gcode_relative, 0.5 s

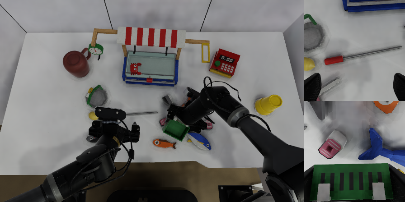R 265 -96 58, -16 36 -92, -42 -87 -27, 78. L 254 102 137, 56 -6 -83, -13 -99 -2, 89. Camera 127 2 757, 31 -1 -95, -2 -100 0

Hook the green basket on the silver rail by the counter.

T1 G91 G1 X-0.7 Y1.2 Z0.6 A0.1 B-0.5 C0.2 S71.8
T2 G91 G1 X-12.3 Y-54.5 Z-12.0 A4.3 B-4.4 C-6.9 S98.1
